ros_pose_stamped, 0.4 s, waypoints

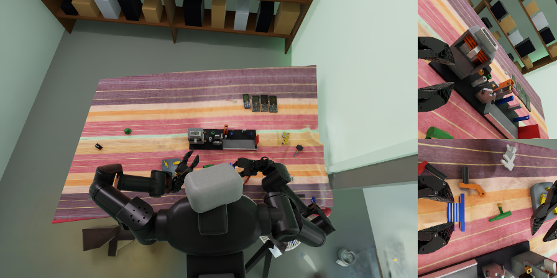R 240 -143 81, 8 54 -84, 99 -16 -1, 37. L 347 88 92, 79 -44 -43, -61 -67 -43, 32. Camera 66 0 1286, 30 0 -96, -5 -100 -2
right_pose: {position: {x: 0.2404, y: -0.1426, z: 0.0813}, orientation: {x: -0.729, y: -0.622, z: -0.215, w: 0.188}}
right_gripper: {position: 0.0367}
left_pose: {position: {x: 0.3470, y: 0.0883, z: 0.0918}, orientation: {x: 0.741, y: -0.405, z: 0.536, w: 0.006}}
left_gripper: {position: 0.0322}

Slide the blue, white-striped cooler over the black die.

right_pose: {position: {x: 0.3081, y: -0.1080, z: 0.1772}, orientation: {x: -0.721, y: -0.634, z: -0.210, w: 0.183}}
right_gripper: {position: 0.0000}
left_pose: {position: {x: 0.3470, y: 0.0884, z: 0.0916}, orientation: {x: 0.741, y: -0.405, z: 0.535, w: 0.006}}
left_gripper: {position: 0.0331}
